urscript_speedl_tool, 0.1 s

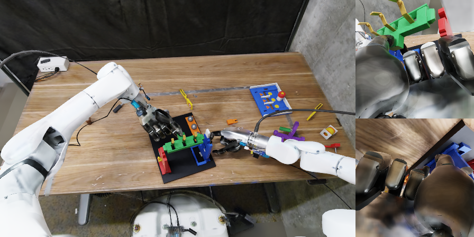R 142 838 413, -64 74 -22, 33 1 -94, 23, tips -17 -149 238, -16 -180 239, 3 -143 142, 23 -147 143, 40 -148 124. L 14 694 389, 74 7 -67, -9 100 0, 12, tips -39 155 228, -40 176 229, -19 151 138, 1 153 133, 18 163 120. Camera 875, 0 83 55, 100 0 0

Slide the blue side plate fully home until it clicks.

speedl(in_tool([0.000, 0.000, 0.000, 0.00, 0.00, 0.00]), a=5) # right
rq_move(194) # right
set_thumb([0.000, 0.000, 0.000]) # right
set_index([0.000, 0.000, 0.000]) # right
set_middle([0.000, 0.000, 0.000]) # right
set_ring([0.000, 0.000, 0.000]) # right
set_little([0.000, 0.000, 0.000]) # right
speedl(in_tool([-0.033, 0.082, 0.012, -0.06, -0.10, 0.02]), a=5) # left
rq_move(255) # left
set_thumb([0.000, 0.000, 0.000]) # left
set_index([0.000, 0.000, 0.000]) # left
set_middle([0.000, 0.000, 0.000]) # left
set_ring([0.000, 0.000, 0.000]) # left
set_little([0.000, 0.000, 0.000]) # left
